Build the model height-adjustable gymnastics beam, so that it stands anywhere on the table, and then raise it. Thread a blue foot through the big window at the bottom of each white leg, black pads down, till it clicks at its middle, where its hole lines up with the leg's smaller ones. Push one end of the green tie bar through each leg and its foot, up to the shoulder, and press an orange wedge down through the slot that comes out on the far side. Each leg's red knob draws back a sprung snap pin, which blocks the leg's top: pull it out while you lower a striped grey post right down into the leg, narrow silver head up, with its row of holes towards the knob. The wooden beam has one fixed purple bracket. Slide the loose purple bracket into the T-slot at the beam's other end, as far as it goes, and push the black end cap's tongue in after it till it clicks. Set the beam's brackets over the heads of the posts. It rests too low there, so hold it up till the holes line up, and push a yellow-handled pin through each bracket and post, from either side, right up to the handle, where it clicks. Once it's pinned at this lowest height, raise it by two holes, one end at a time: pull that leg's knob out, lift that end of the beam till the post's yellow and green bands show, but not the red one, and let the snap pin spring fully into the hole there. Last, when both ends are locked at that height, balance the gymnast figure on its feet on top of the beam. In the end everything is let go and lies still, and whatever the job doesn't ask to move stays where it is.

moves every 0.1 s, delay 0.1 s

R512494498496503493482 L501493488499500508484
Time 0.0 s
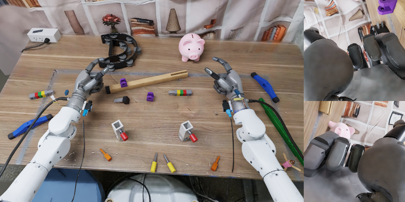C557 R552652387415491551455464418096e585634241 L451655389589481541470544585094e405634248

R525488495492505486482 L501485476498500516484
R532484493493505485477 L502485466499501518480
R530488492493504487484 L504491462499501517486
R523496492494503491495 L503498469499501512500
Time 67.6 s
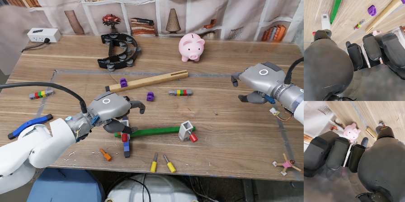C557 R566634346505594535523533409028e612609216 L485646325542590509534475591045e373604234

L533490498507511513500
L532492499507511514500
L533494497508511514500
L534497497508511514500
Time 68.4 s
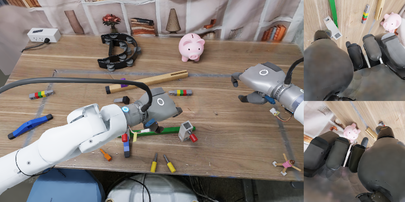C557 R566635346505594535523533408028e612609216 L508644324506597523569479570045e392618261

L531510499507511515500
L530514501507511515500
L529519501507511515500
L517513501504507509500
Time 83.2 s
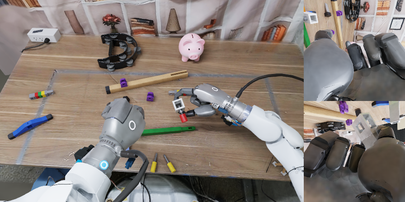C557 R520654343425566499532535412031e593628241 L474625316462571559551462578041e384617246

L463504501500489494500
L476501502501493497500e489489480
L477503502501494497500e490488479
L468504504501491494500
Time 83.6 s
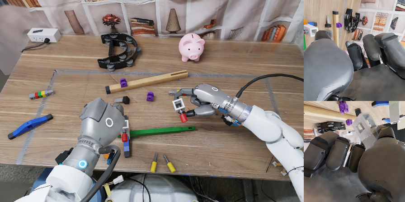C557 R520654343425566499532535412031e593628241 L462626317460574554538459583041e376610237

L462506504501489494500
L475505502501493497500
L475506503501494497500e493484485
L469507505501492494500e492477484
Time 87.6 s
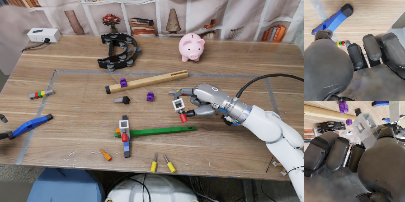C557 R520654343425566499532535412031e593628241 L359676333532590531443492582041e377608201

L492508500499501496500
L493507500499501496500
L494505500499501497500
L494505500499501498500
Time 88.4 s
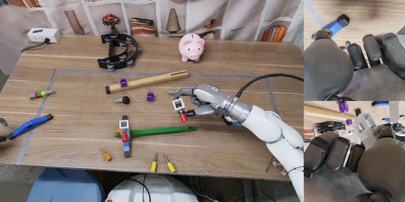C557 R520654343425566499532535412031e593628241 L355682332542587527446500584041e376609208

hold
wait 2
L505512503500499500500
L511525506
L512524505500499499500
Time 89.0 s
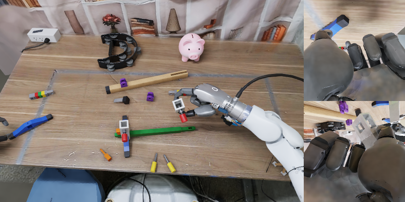C557 R520654343425566499532535412031e593628241 L356684333541587527445500584041e377610210

L507516504
L503510503
L504509502
L503505501500500500483
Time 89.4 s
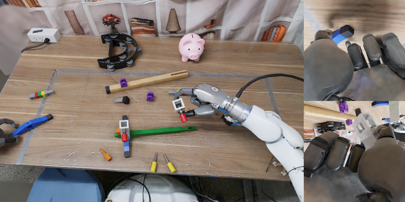C557 R520654343425566499532535412031e593628241 L359691335542587528445500583041e378613212

L501502501500500500483
hold
hold
hold
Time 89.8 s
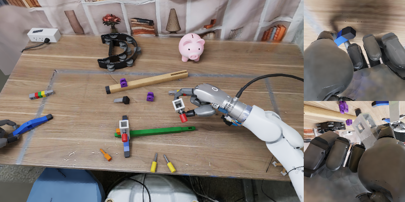C557 R520654343425566499532535412031e593628241 L360691335542587527445500583023e379614212

hold
L499500500500499500478
L499500500500500500478
L500500500500500500485
L500500500500500500485
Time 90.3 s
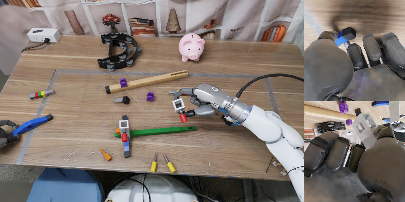C557 R520654343425566499532535412031e593628241 L360692335542587528445500583018e379614212

L500500500500500500485
L500498500
L500496500
L500481500
L499467500
L499469502
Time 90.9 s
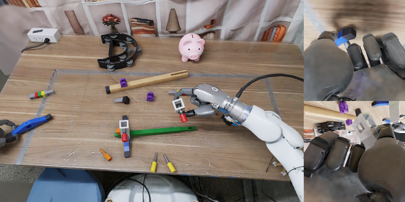C557 R520654343425566499532535412031e593628241 L360688334542587527444501583018e378613210

L499479501
L500490500
L499495501
L500498501
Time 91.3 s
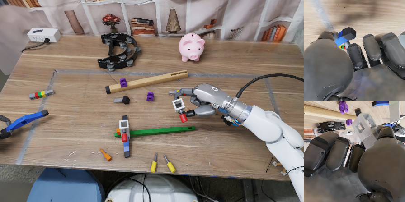C557 R520654343425566499532535412031e593628241 L359681335542587527444500583018e377609208

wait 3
R489480497499494495490 L511482505504507500490
R479459494498487491490 L522466509508515500490
R466450493499483490490 L529460513509517500490
R460459491498483489490 L531463515509516500490
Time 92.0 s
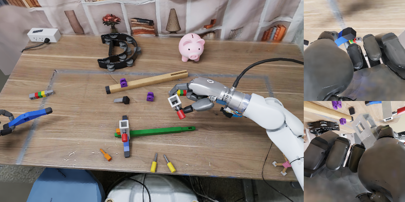C557 R514645341431572488544529415031e595625246 L367672337546584527457495590018e375608209

R462474490498485491490 L531470515508515500490
R466481492499488493490 L528478515506512500490
R469488492498490493490 L527482514505510500490
R479490495499493496490 L519488509504507500490
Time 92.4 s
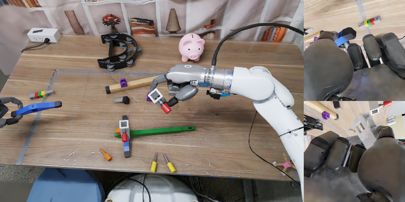C557 R500635338444579473563519425031e592620259 L379660342551582526475485596018e374607216

R480493495499493496490 L519489509504507500490
R476497494498491494490 L525488511504509500490
R470494493498490493490 L531483513506511499490
R480496496499493495490 L521488509504507499490
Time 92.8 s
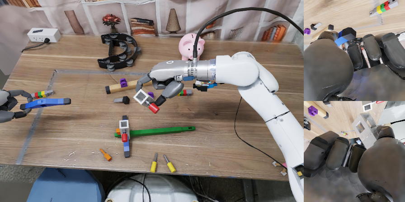C557 R490632336454582465573512433031e587617268 L389655346555580524487479597018e374607221

R483499497498493496490 L521491509503507500490
R482503496497492494490e486484524 L527490511504509500490
R477502495498490493490e483479527 L532486513506511500490
R485503497499493494490 L522491509504507500490
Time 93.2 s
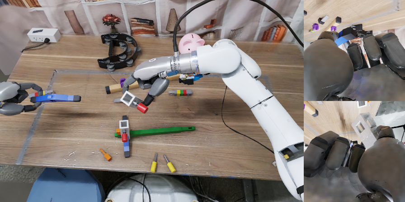C557 R482631334464584458581505441031e581613277 L399650349558578522499474596018e374608228

R489504498499495496490 L523491509504507500490
R492506499498494496490 L529490509505509500490
R490504498498493495490e486481518 L534487511506511499490
R493503500499496496490e495481514 L523491508504507499490
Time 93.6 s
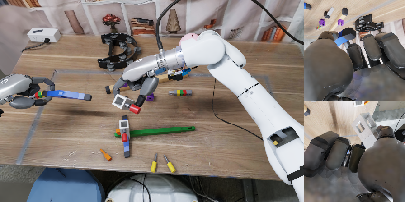C557 R477632332474585454586499450031e575608284 L410646352560577520511467594018e375609235

R499504502 L524492507503507499490
R502504501 L531493506504510500490
R501502501 L536490507506511500490
Re505492503 L524492506504507499490
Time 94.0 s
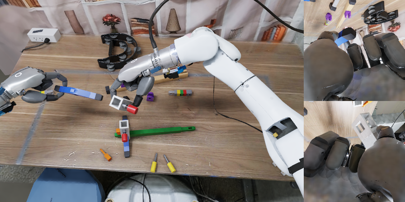C557 R476633332478585453588496452031e574604287 L421643354563576516522462590018e378611242

Re506490503 L521493504504506499490
R502502501 L521495502504507500490
L522494501503507499490
L517495502503506499490
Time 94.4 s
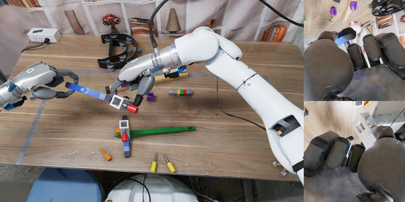C557 R476633333478585453588496452031e575602288 L430641355565575514531457585018e381612249

L514498501502505500490
L512497501502503500490e499495507
Re505492503 L510497501502503500490e498494505
Re505491503 L507500499
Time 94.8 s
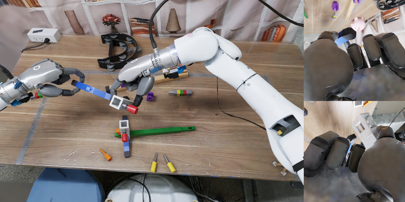C557 R476633333477585452587496452031e575602288 L435639355566574513535454582018e382612252

L506500500500502500490
L507499500501502499490
L508498500501503499490
L507498499
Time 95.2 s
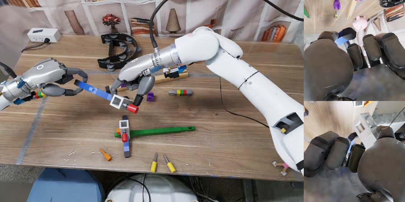C557 R476633333478585453587496452031e576600288 L438639355566574512538453580018e382611254

L504499500e498496502
L503500500
L502501500
L501500500
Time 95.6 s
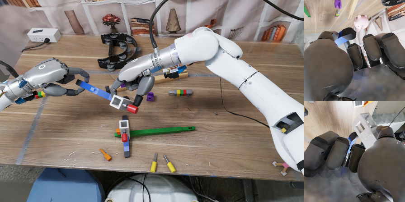C557 R476633333478585453587496452031e576600288 L439639355566574511539453580018e382611255

hold
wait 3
L503501499501500500490
L505501499501500499490
L506501498
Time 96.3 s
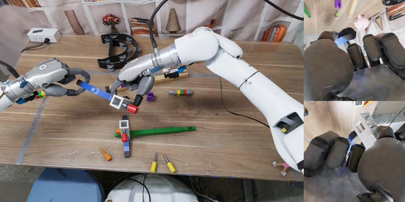C557 R476633333477585453587496452031e577600288 L440639355567574511539453579018e382611255

L505501499501500499490
L506501498
L507499497
L506499497e495496496
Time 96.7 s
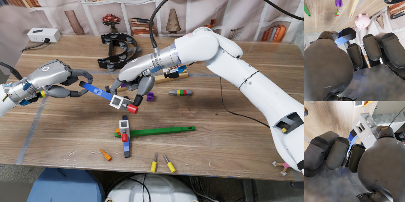C557 R476633333477585453587496452031e577600288 L442640354567573512538452579018e382612253

L506500497e495494496
L507502496
L508503495
L507501496
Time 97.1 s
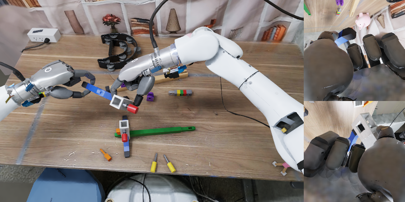C557 R476633333478585453587496452031e577600288 L444639353568573512538451579018e381611251

L506500497
L505500497
L505500497
L506500497
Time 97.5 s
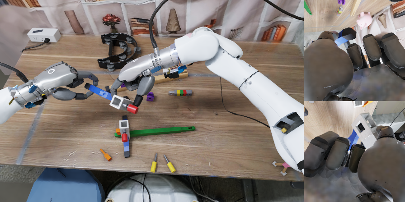C557 R476633333478585453587496452031e577600288 L447640352568573512538451579018e381612250

L506500497
L506500497
L506500497
L505500497
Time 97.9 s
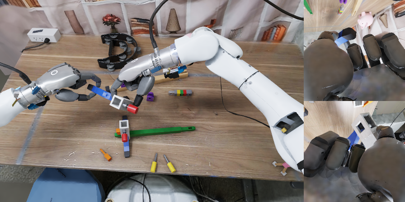C557 R476633333478585453587496452031e577600288 L449640350568573512538451579018e380612248

L505500497
L506501497
L506501497
L506501497
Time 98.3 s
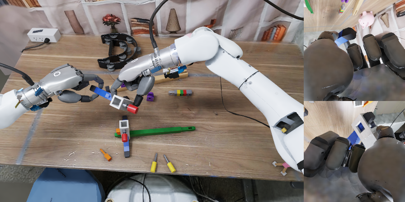C557 R476633333478585453587496452031e577600288 L451640349568573512538451579018e380613246

L506501497
L506502497
L506502497
L507502497
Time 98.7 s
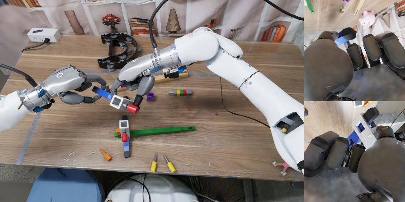C557 R476633333478585453587496452031e577600288 L454640348568573512538451579018e380613245

L507502498
L507502498
L507502497
L506502497
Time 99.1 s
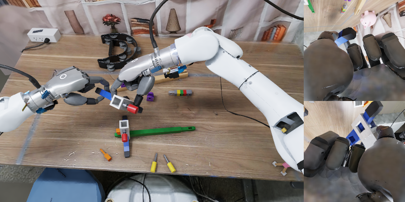C557 R476633333478585453587496452031e577600288 L456641347568573512538451579018e380614244

L506502497
L507502497
L507502497e498498499
L507501497e498498499
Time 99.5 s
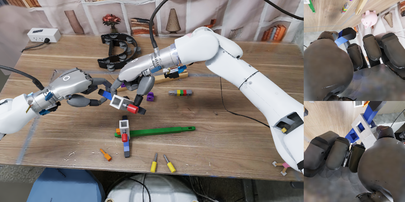C557 R476633333478585453587496452031e577600288 L459641347568573512538451579018e380614243

L507501496
L507501496
L506501496
L506500496
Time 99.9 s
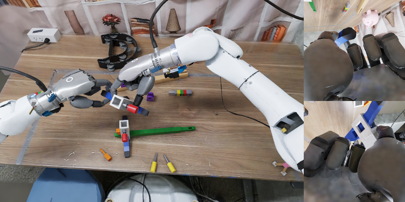C557 R476633333477585453587496452031e577600288 L461641345568573512538451579018e380614242

L506500496
L506500496
L507500496
L507500496
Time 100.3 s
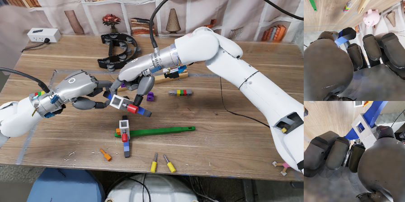C557 R476633333477585453587496452031e577600288 L463641344568573512538451579018e380614241

L507500496
L507500496
L506500497
L503500498
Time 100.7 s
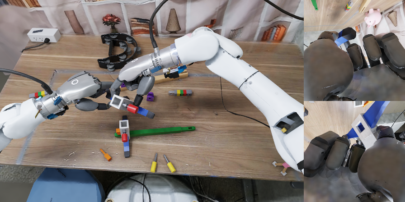C557 R476633333477585453587496452031e577600288 L466641343568573512538451579018e380615240

hold
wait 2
L501501499500500500518
L501501499500500500518
L500500499500500500513
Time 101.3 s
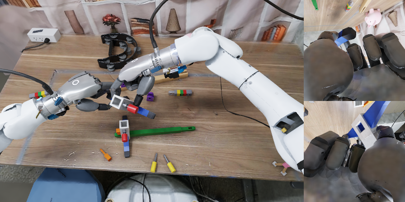C557 R476633333478585453587496452031e577600288 L466641342568573512538451579024e380615240

L499500501
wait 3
L499499500
L498498500
L488488498
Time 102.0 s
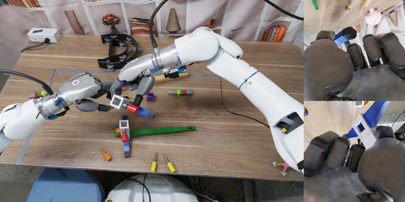C557 R476633333478585453587496452031e577600288 L466641342568573512538451579031e380614239

L479478495
L482481496
L491491497
L498498497
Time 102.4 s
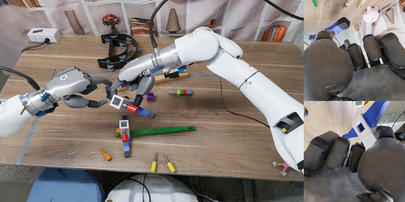C557 R476633333478585453587496452031e577600288 L460634342568573513538451579031e377610238

L500499498
hold
hold
R501501500499501501490e501503498
R504501502496504505490e506510492
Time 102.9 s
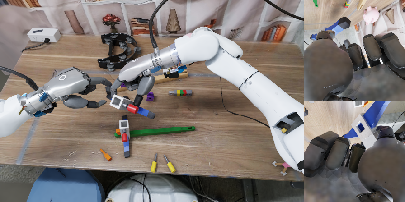C557 R476633333477585453587496452031e577600288 L459634341568573512538451579031e376610238

R510503506493509509490e512519484
R520507510491514512490e519527474
R530510513490518515490e524532465
R540513515489521516490e526534457
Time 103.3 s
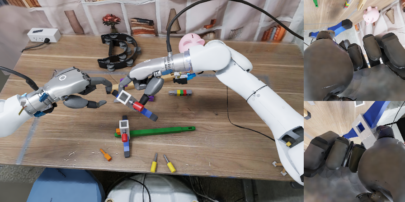C557 R481634336459576450579503439031e582608280 L459634341568573512538451579031e376610238

R553518517489524515490e528532450
R564521516490526513490e529527444
R573523513491526511490e530520442
R578523508492526508490e528512442
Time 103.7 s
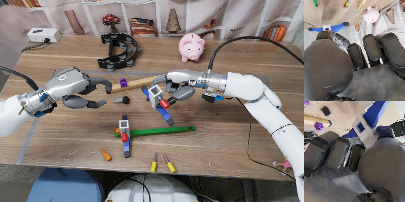C557 R503642342429558460553507416031e592619260 L459634341568573512538451579031e376610238

R579523503493524505490e527505443
R575519498495521503490e523499449
R567513495497518501490e520495456
R556509493498514500490e516492464
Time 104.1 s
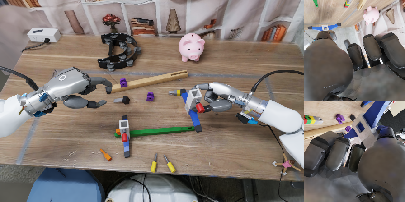C557 R534650342415549481523502403031e602621240 L459634341568573512538451579031e376610238

R541505494499510499490e512492474
R524502496500506499490e507495484
R509499498e503498493
R502499499
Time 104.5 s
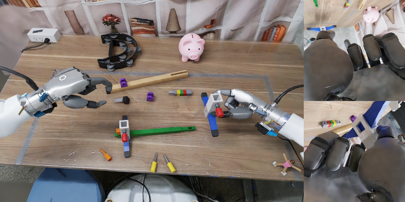C557 R548652340414550491510500401031e606618230 L459634341568573512538451579031e376609237

hold
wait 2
L503499498496495504500
L507499495492489508500
L521505491491488509500
